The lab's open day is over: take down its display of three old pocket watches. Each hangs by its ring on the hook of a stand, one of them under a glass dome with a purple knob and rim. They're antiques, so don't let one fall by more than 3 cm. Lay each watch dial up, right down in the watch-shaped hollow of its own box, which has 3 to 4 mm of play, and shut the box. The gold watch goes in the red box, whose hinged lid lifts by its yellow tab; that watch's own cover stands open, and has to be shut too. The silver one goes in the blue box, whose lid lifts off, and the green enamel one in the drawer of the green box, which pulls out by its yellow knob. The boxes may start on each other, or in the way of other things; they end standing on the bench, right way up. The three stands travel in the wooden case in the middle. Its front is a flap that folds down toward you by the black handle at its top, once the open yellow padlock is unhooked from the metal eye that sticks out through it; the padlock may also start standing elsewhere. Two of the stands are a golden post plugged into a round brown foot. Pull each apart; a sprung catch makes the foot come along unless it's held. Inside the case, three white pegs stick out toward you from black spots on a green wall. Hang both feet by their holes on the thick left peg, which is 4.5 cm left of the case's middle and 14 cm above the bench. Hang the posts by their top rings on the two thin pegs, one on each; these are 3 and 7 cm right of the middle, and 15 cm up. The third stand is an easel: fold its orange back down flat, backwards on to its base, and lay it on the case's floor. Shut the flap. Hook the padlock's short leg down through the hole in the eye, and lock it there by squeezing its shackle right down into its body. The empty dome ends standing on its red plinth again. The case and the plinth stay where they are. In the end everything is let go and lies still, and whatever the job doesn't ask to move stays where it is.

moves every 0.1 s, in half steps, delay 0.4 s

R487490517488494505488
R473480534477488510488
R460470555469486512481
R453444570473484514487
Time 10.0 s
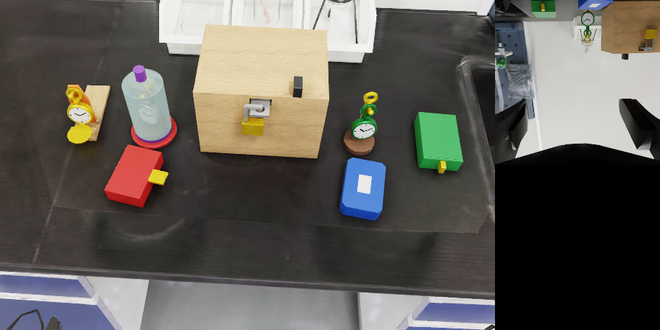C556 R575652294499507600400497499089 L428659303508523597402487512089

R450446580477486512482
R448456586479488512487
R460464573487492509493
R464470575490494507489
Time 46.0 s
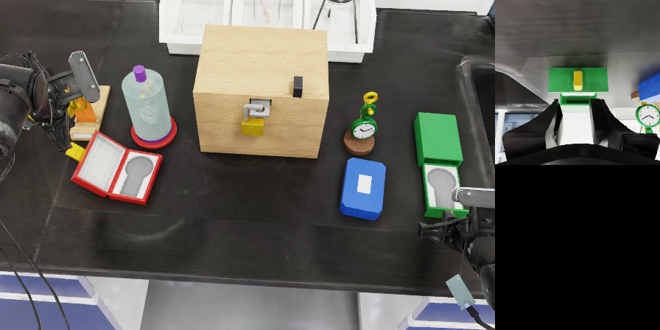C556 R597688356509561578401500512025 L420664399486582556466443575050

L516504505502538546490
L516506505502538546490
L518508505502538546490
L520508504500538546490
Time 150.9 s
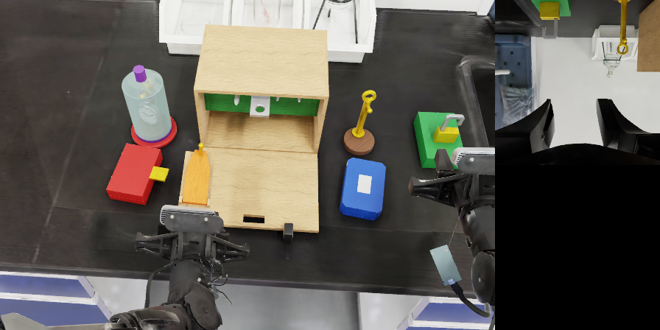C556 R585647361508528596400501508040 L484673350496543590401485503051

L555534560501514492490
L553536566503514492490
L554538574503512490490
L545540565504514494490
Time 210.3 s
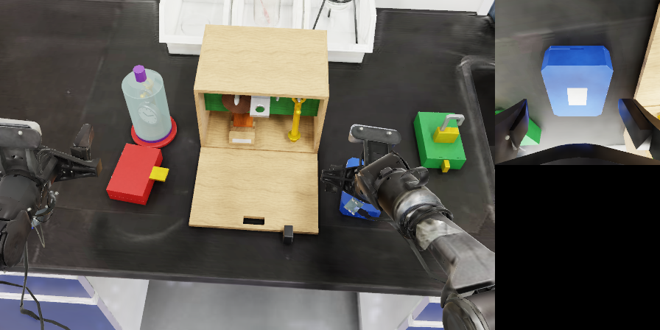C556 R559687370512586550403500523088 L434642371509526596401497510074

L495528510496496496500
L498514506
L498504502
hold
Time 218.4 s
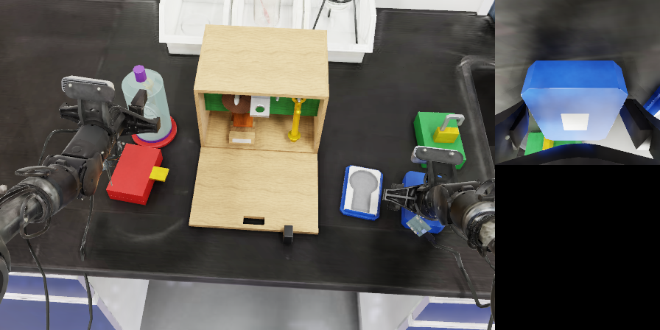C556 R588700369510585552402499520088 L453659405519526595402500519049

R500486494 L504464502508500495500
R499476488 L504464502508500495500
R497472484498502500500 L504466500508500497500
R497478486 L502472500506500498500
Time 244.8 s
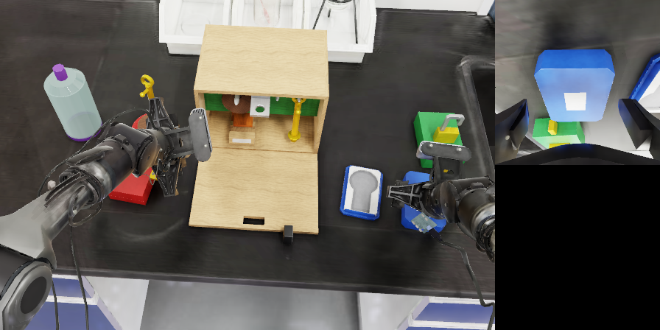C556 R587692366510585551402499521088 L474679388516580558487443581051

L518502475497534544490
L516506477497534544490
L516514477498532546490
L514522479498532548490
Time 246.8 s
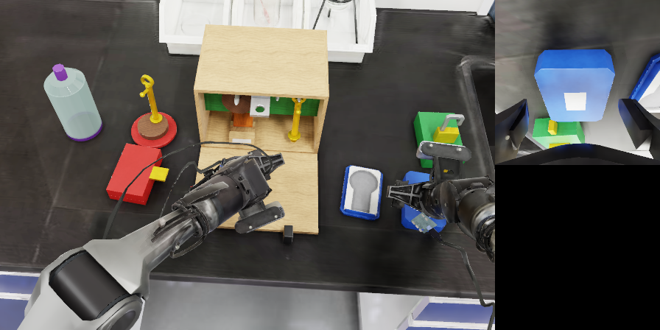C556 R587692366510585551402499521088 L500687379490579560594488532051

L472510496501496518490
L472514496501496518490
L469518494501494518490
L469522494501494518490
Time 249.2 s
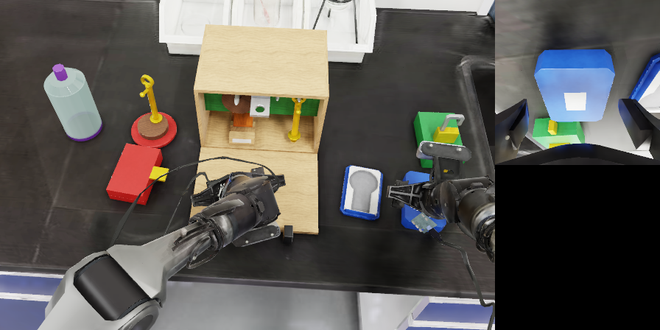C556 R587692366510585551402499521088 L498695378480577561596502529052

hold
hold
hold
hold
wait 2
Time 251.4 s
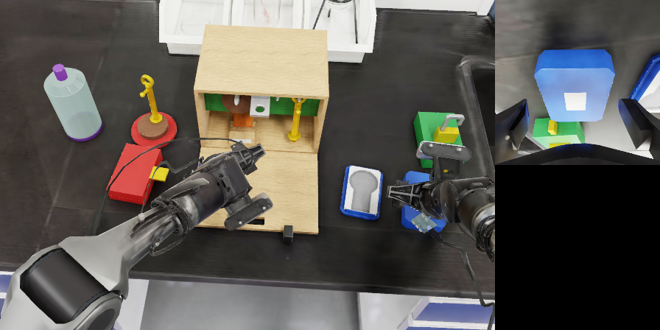C556 R587692366510585551402499521088 L490683379491580560583473549063

R408480503502478500494 L496494506501478462500
R408478501502478500494 L496492506501480462500
R410476501502478502500 L496492506501480462500
R412478499500478502494 L496490506501478460500
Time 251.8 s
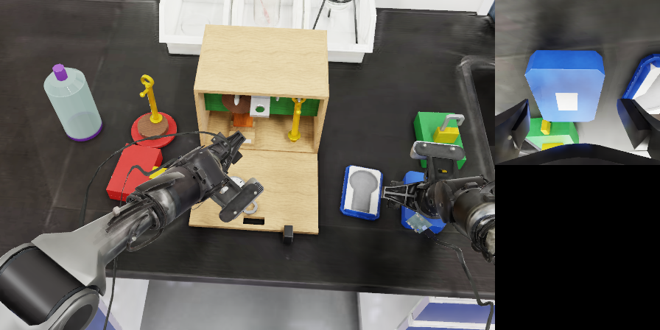C556 R583692366509585551402500517085 L487681379497580560571460558063

R410478501502478502494 L496490506501478460500
R410478501502480502500 L498490506501478460500
R410478503504480502500 L498488506501478460500
R408480505504480502500 L499488508501478460500
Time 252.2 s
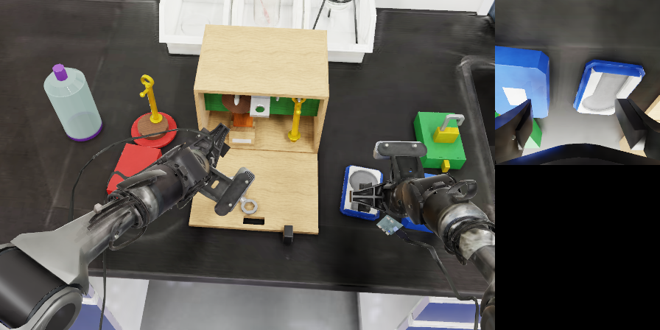C556 R566689365501586552400500503078 L483680380502579561556449565063

R408482507504480502500 L499488508501478460500
R409486511504480502495 L497486508503478460500
R409494513502480502495 L497486508503478458500
R409500513502480500500 L499484508503478458500
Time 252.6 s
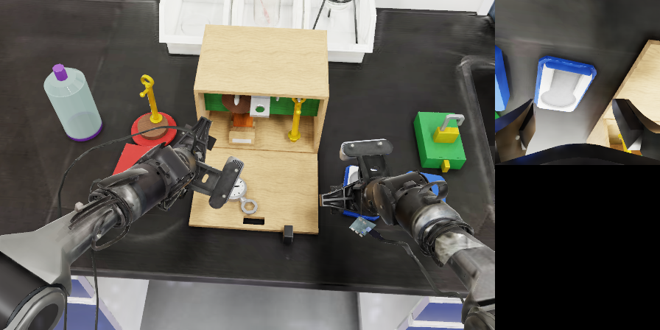C556 R552687365495585553400499491075 L480677380506578562541441570063

R409506515502482500500 L499482510503478458500
R409506515504482502500 L497482510505478458500
R411506517504482502500 L497482510505478458500
R411506517506482502500 L497482510505478458500
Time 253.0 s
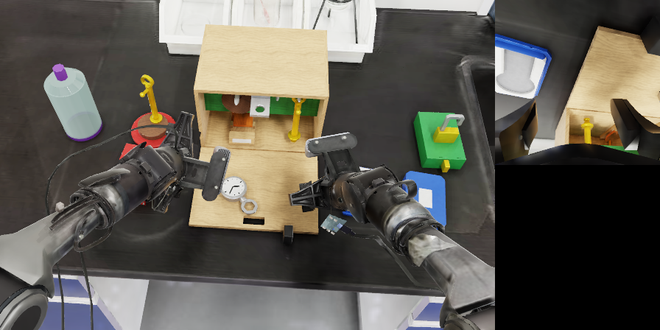C556 R537684367488583554402499480070 L476675380510577563524436573063

R409504519506482502500 L497480512505478458500
R409504517506484504500 L497480512505478458500
R409504513506484504500 L495478512507476457500
R406504509506484504500 L493478513507476455500
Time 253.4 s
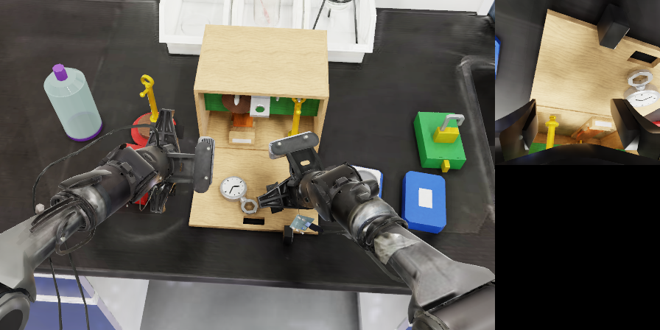C556 R523686369483582554405499470070 L472673379514574565506433574063

R408502507506482504500 L493478513507476455500
R436496505506488504500 L487474515508476453500
R466492505504494502500 L483470513510472449500
R488488507 L479466514510468445500
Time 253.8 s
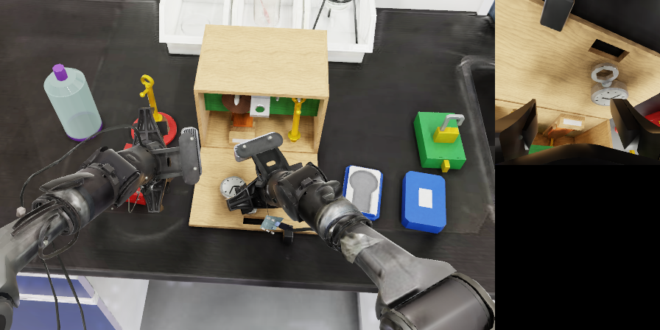C556 R508689370477581554408499461070 L469671379516572568487433573063

R495484508 L475464514512466443500
R497484508 L473462512512466443500
R497484508 L471462512514466443500
R496486506 L469460512516466443500
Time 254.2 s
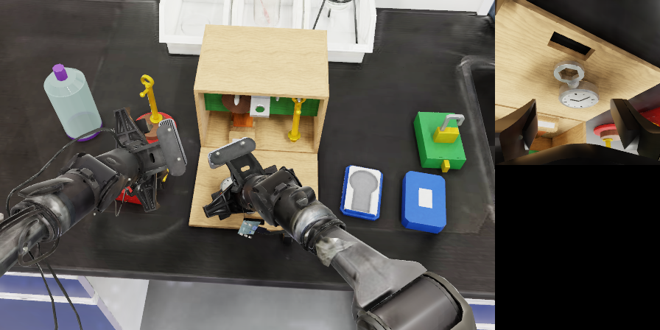C556 R501691370474581553410500457070 L464668378518567572467436569063

R498490504 L467460513516466443500
R500494502 L463460513518466442500
R500496502 L461458513518466442500
L457458511520466442500
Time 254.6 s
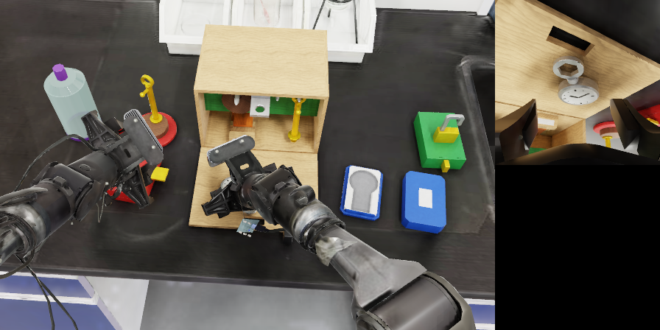C556 R501689371474580554410500457070 L457663377520561577442444559063

L455458510520466444500
L452458508520468446500
L450456508522468446500
L450458506522468446500
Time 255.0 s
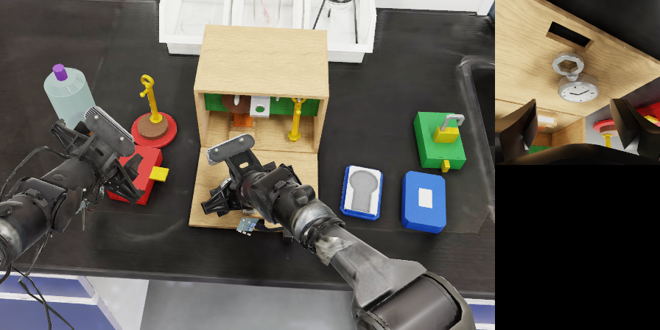C556 R500689371474580554410500457070 L450659375518553583421457545063

L456462507522472452500
L463466509521474458500
L475474516518482469500
L477476516516484473500
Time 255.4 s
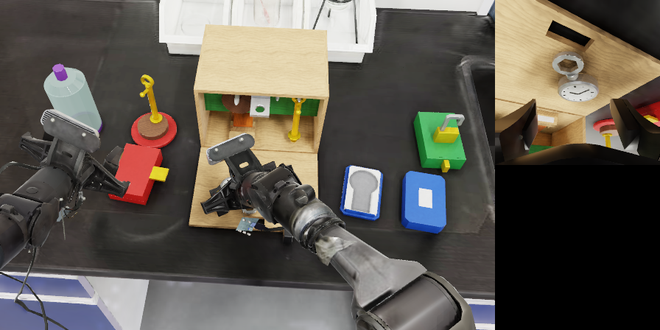C556 R500689371474580554410500457070 L442654373515545588408473529063

L477478516516486475500
L477478516516486477500
L479478516518486477500
L481478515518486479500
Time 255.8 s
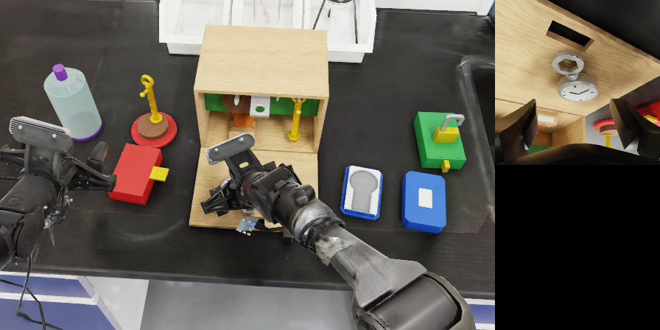C556 R500689371474580554410500457070 L438652371512540591403484520063

L479478516516486477500
L477478518516486479500
L481480519515488481500
L488484521515490485500
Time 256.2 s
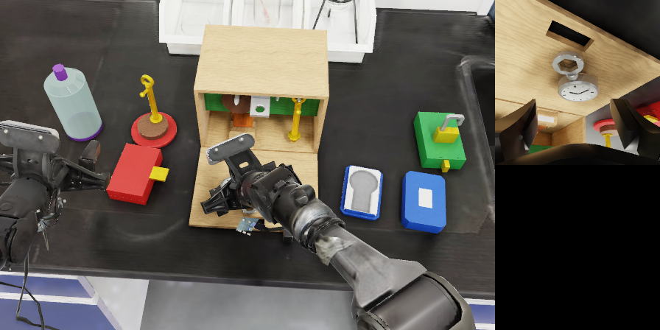C556 R500689371474580554410500457070 L436651370511538592402490516063

L492486521513492487500
L492486521513492487500
L492486523513494489500
L492486523513494489500
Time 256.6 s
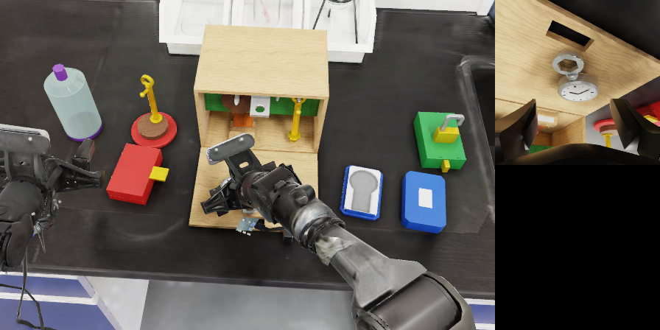C556 R500689371474580554410500457070 L434649369509535593401494512063

L494490521511494491500
L495492516510496493500
L497488510508498497500
L500488506
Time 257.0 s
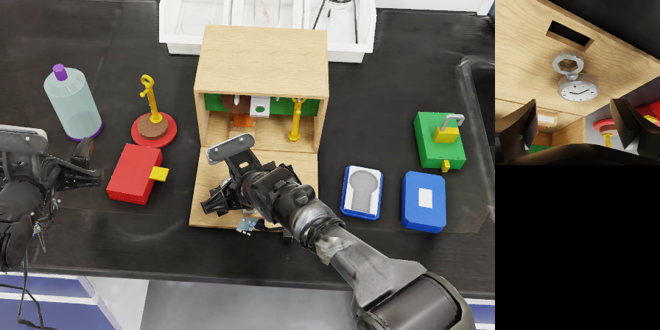C556 R500689371474580554410500457070 L433649370509533594401497510063

L500490504
L500494502
hold
hold
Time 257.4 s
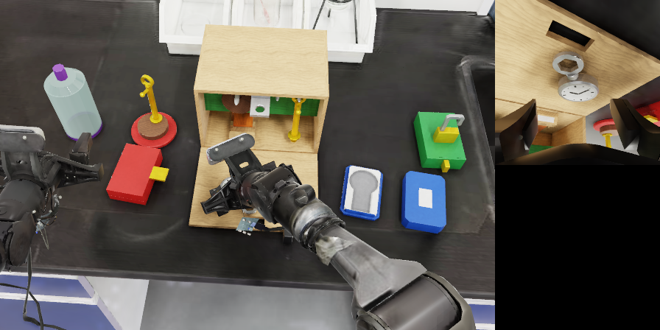C556 R500689371474580554410500457070 L433648372508530595400499508063

hold
R493520517
R485538533502500502500
R485548535
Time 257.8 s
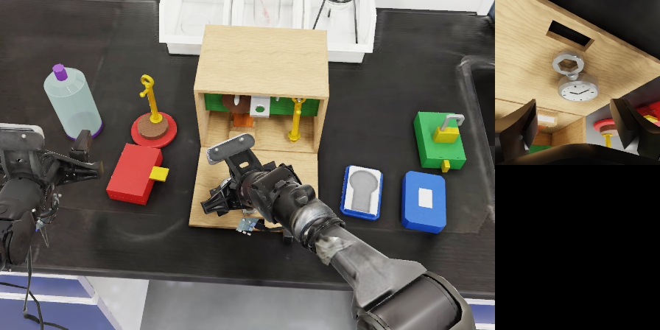C556 R500689371474580554410500457070 L432648372508529595400499508063

R488552527
R491532517
R493512509
R494500504
R494498504
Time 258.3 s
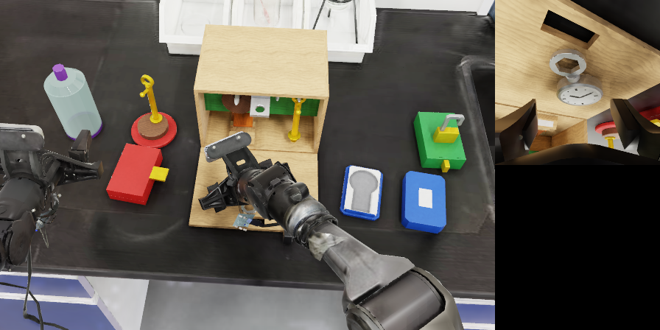C556 R499695375474580554410500457070 L432648372507529595400499508063

R494498504502498502492
R494500502502498502492
R496502502500498500485
R498502502500500500485
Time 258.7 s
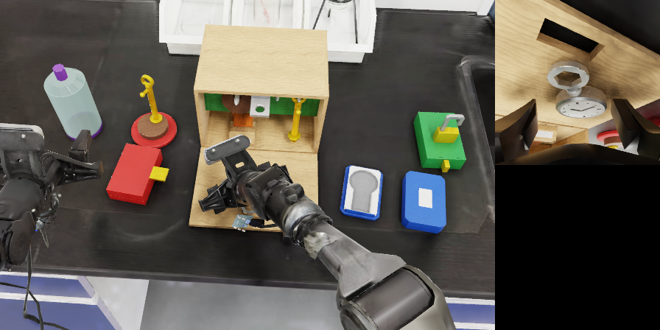C556 R499697376474580554410500457070 L432648372507529595400499508063

R498502500500500500485
R500502498500500500485
R500502498500500500485
R500502498500500500492
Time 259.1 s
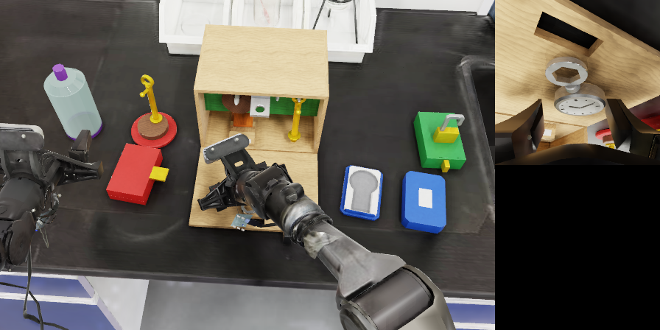C556 R498696377473579555410499457055 L432648372508529595400499508063

R500502498500500500492
R502478498500500500492
R504452498
R532452504498512500490
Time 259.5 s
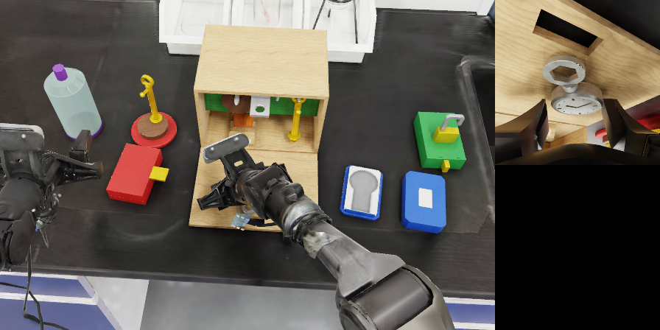C556 R498696377473579555410499457051 L432648372508529595400499508063

R561450509498522500490
R571452515500528500490
R585466515500532498490
R591478511500532498490
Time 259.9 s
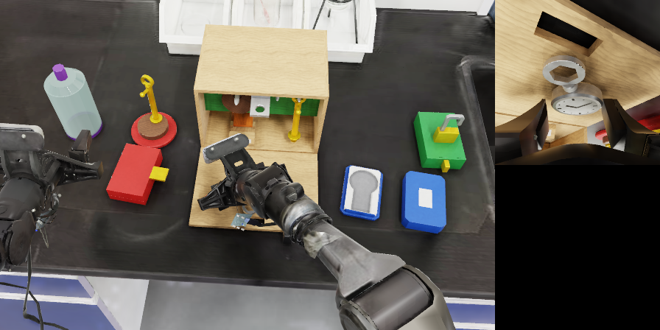C556 R498696376474580554410499457051 L432648372508529595400499508063

R591482509500532498490
R595484509500532498490
R595482511502534498490
R593482509502532498490
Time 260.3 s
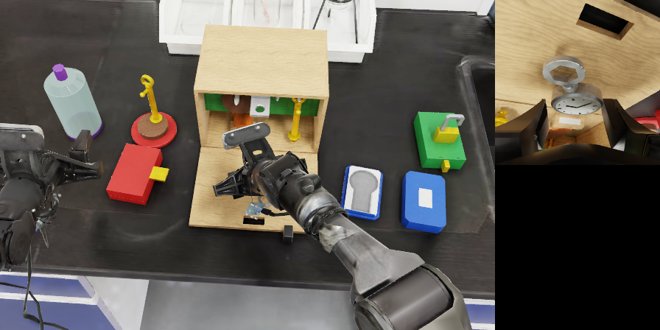C556 R510691378483581557404499472051 L432648372508529595400499508063

R595486509504532496490
R597488507502532496490
R597490507502532496490
R599492506502534498490
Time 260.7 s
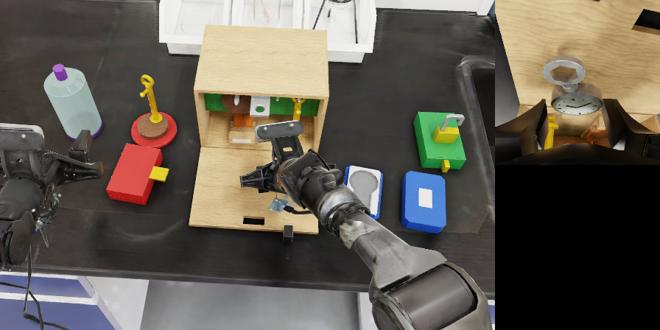C556 R524691380493581558400498491051 L432648372508529595400499508063

R601494504502534496490
R596496503502532496490
R574494500502522494490
R564494497502518494490
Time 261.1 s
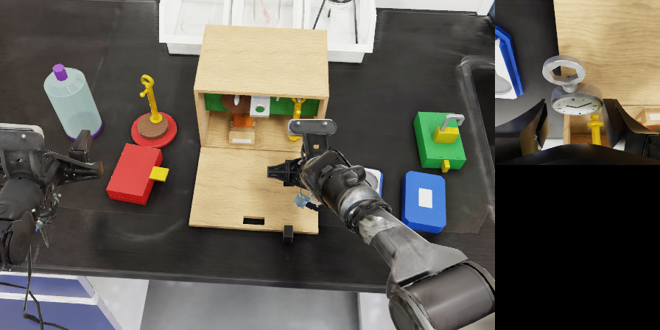C556 R538691381504581558400498509051 L432648372508529595400499508063

R556494496501516492490
R552492496502514494490
R548492498502514494490
R544490497502512494490
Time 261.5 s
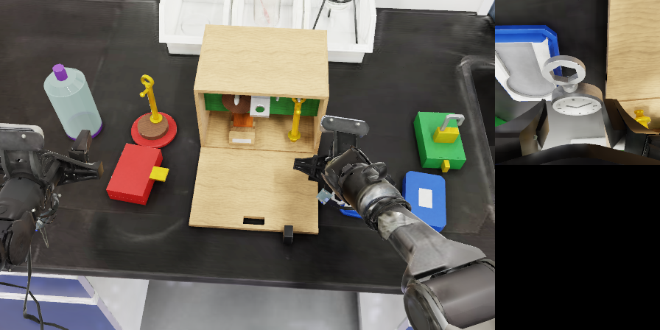C556 R550692381512581558403497524051 L432648372508529595400499508063

R538490497501510492490
R536492497499508492490
R534492497499506492490
R536494495499506492490
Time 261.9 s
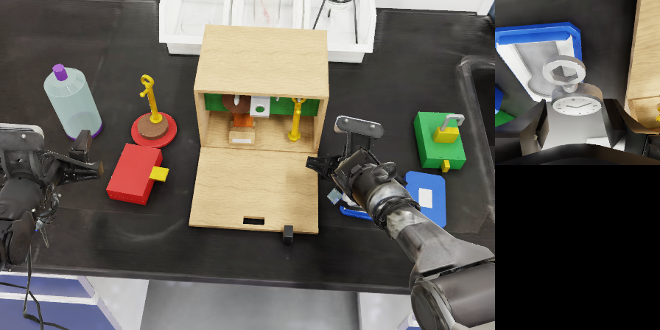C556 R556692381516580557405497531051 L432648372508529595400499508063

R534494495499508492490
R528492496499506492490
R522490496499504492490
R518490497499502492490
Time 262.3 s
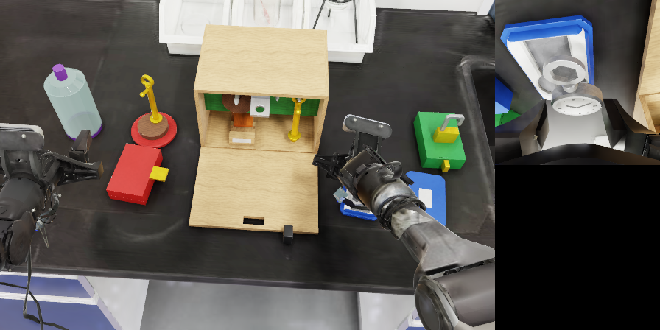C556 R559692381518580557406496534051 L432648372508529595400499508063

R518492495499500492490
R518492495499500490490
R518490497499500490490
R514492497499502492490
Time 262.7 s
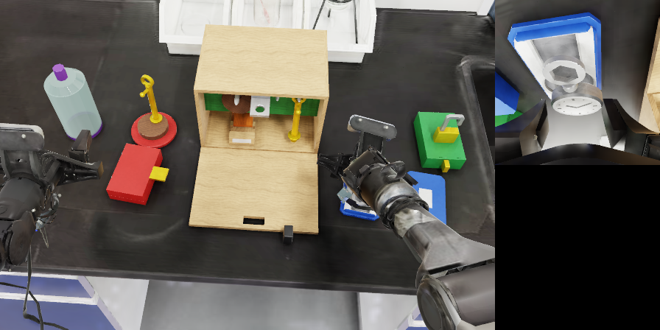C556 R560692381519580557407496536051 L432648372508529595400499508063

R510496495
R508498495
hold
hold
hold
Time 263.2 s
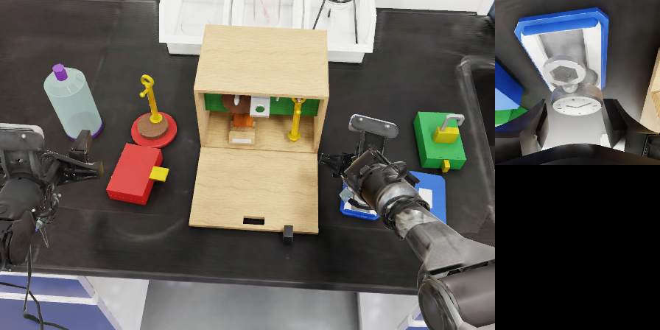C556 R562691381521579557407499536051 L432648372508529595400499508063

hold
hold
R496506504500502500490
R497512508500504500490
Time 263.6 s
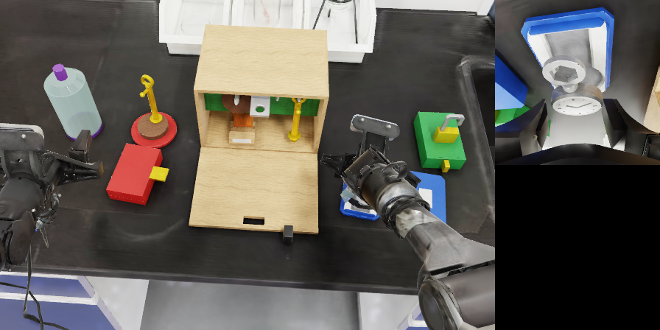C556 R562691381522579557407500537051 L432648372508529595400499508063

R497518508
R494526506
R494528502
R492528503
R490528503
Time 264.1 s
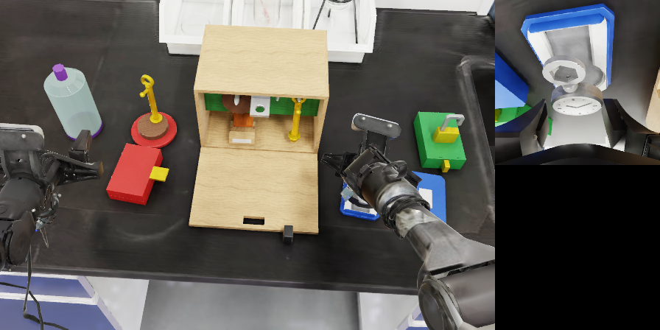C556 R563691382523579557408499539051 L432648372508529595400499508063

R490528503
R490524503
R490520501
R490518499
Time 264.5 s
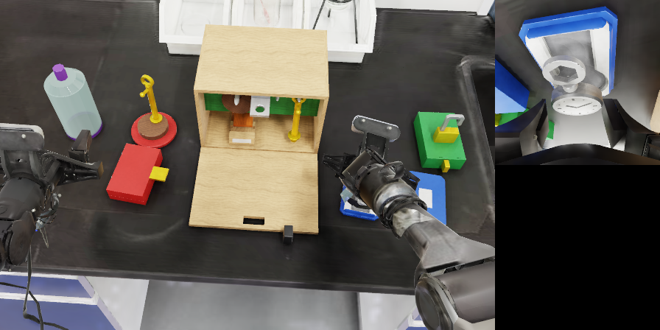C556 R563693381525579556408500540051 L432648372508529595400499508063

R490518499
R490518499
R492516499
R496510498
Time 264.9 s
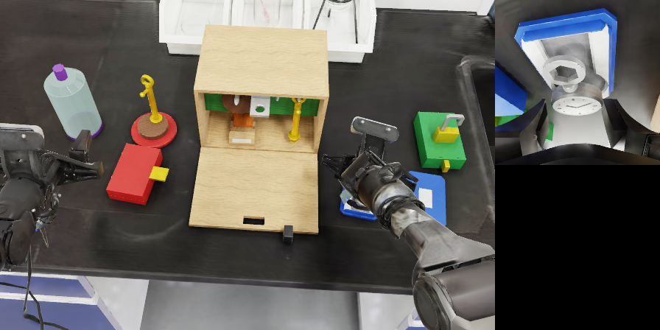C556 R563694382524579557408500540051 L432648372508529595400499508063

R500504500
hold
hold
R500500500500500500514
R500500500500500500514
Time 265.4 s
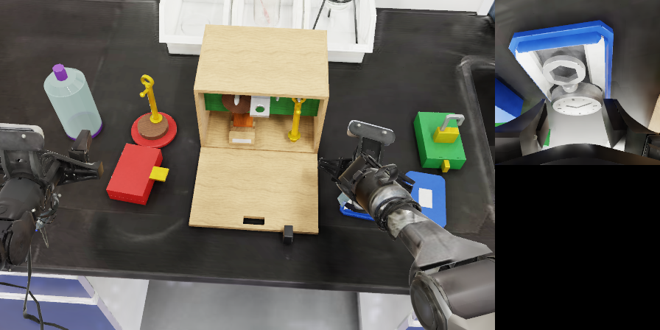C556 R562696382524579556408500539051 L432648372508529595400499508063

R500500500500500500510
hold
hold
hold
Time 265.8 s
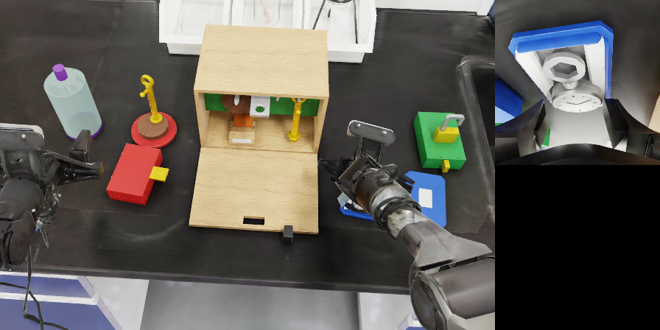C556 R562696382523579557408500539062 L432648372508529595400499508063

R500472494
R499446490
R524448474492496501508
R549458460488490503508
R559478459486490503505
R571498454486488503510
R569504457488486505510
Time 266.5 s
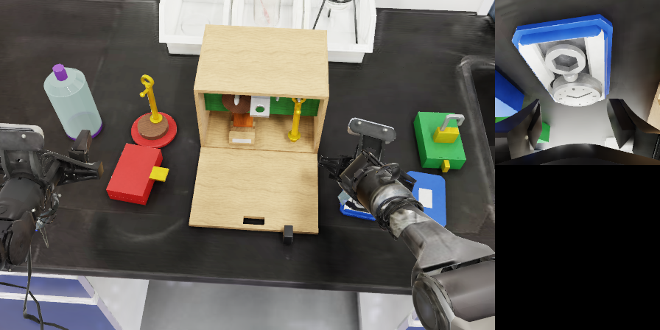C556 R562691381523579557407500537066 L432648372508529595400499508063

R565506457492484507505
R546502470496488506500
R536500477500492506510
R529500480502494504510
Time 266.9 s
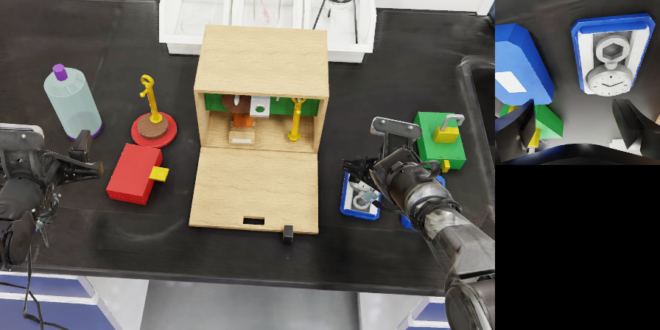C556 R571689375520583552405502532077 L432648372508529595400499508063

R527500482502494504506
R525500484502496506500
R521500488502498506500
R515500491502498506500
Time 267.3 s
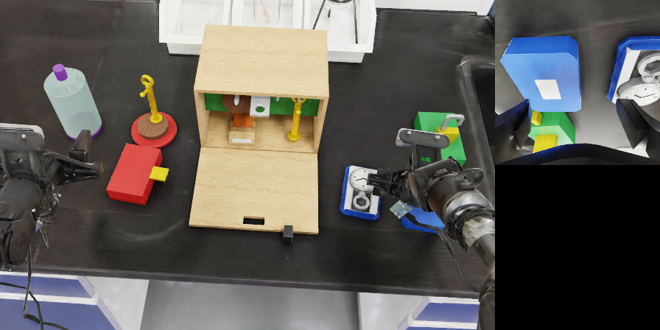C556 R581689368515585550403503525088 L432648372508529595400499508063

R512502493504500506500
R510502493504500506500
R512502495505500508500
R512502495503500508500
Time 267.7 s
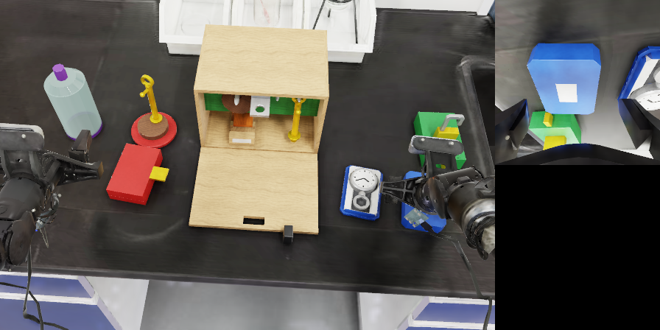C556 R585688365513586550402503521088 L432648372508529595400499508063

R508500499502500506500
R502502502504502506500
R496502504504504506500
R496502504504504506500
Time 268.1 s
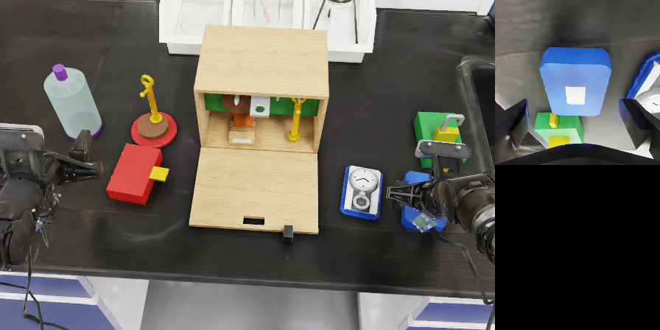C556 R587688363512586550402502520088 L432648372508529595400499508063

R496502504502504506500
R496502506502504506500
R498502504502504506500
R498502504502502506500
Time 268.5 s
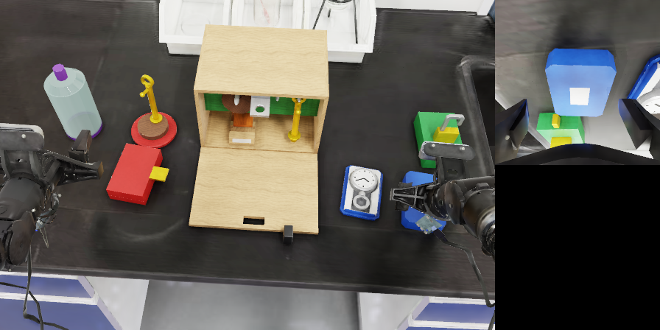C556 R588688363512586550402502519088 L432648372508529595400499508063

hold
hold
hold
hold
